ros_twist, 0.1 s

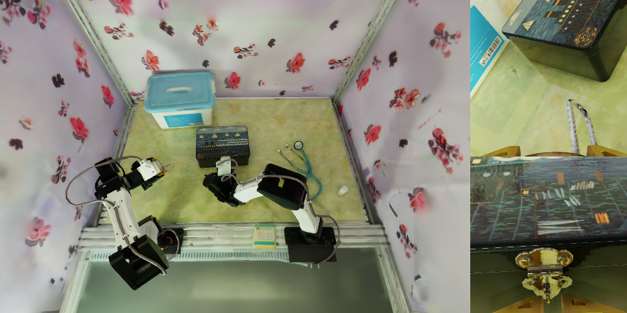R 307 43 53, 94 4 -35, 4 -100 1, 6. L 232 285 185, 69 -56 -46, -72 -54 -43, 29. Camera -165 -3 950, 50 -1 -87, -1 -100 0

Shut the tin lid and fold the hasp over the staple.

right_twist: {linear: {x: -0.003, y: 0.001, z: 0.008}, angular: {x: 0.02, y: 0.00, z: -0.01}}
right_gripper: {position: 0.006}
left_twist: {linear: {x: 0.000, y: 0.000, z: 0.000}, angular: {x: 0.00, y: 0.00, z: 0.00}}
left_gripper: {position: 0.019}
